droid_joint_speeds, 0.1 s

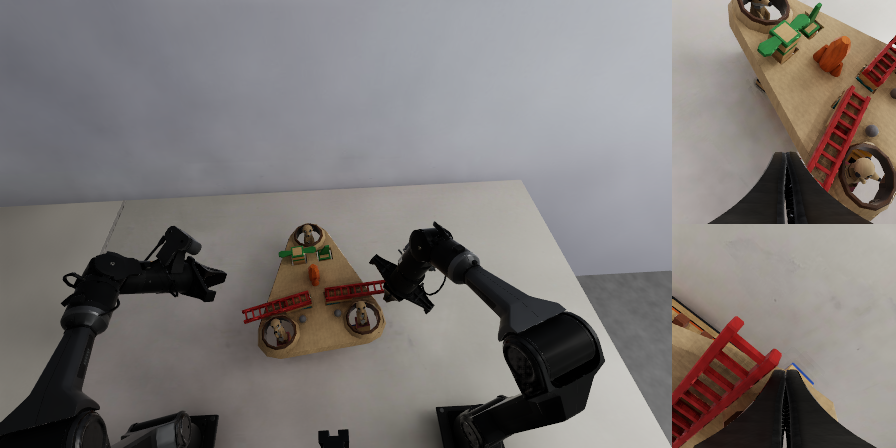R joints 20 91 -61 15 59 57, 269 -152 139, 5 26 -96, -68 -70 -23, 0. L joints 12 74 -53 -45 65 65, 278 218 246, 39 -58 -72, -66 -72 22, 0. Camera -96 -35 887, 62 0 -79, -3 -100 -3

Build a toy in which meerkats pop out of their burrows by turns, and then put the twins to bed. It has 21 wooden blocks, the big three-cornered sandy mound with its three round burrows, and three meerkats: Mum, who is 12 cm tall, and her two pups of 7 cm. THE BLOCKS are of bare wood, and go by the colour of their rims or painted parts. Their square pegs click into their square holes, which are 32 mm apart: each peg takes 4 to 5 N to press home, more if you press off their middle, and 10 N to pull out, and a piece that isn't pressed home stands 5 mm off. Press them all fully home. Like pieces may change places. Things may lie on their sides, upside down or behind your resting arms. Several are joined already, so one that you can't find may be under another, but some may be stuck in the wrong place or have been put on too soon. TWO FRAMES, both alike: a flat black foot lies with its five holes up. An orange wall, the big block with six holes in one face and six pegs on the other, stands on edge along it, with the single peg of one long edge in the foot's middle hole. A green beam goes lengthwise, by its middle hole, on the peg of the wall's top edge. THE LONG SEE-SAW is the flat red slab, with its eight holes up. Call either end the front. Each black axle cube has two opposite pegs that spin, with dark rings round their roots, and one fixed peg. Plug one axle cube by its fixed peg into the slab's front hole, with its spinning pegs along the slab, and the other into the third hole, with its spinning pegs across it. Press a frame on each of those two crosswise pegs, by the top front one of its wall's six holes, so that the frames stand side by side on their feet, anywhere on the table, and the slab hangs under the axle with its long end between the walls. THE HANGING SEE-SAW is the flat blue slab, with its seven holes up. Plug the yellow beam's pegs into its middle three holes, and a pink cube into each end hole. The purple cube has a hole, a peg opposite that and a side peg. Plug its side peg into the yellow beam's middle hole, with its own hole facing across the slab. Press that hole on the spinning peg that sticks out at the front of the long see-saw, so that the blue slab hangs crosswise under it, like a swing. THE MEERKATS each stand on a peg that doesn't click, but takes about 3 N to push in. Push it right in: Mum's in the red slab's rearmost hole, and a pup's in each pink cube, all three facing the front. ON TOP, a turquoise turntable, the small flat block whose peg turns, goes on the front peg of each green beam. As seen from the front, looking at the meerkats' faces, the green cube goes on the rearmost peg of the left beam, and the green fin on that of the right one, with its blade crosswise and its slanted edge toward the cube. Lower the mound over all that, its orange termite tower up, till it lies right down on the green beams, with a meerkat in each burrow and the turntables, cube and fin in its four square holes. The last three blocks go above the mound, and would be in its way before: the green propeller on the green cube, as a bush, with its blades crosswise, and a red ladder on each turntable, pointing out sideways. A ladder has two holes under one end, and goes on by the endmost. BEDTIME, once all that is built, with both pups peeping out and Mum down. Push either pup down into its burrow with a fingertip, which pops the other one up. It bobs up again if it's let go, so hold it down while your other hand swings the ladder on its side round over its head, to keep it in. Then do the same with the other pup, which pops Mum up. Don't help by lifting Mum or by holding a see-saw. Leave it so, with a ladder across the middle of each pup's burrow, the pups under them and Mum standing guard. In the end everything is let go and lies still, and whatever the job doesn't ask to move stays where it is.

[0.01, -0.11, -0.06, -0.02, 0.16, 0.07, 1.00, -0.10, 0.29, 0.36, -0.27, -0.23, 0.41, 1.00]
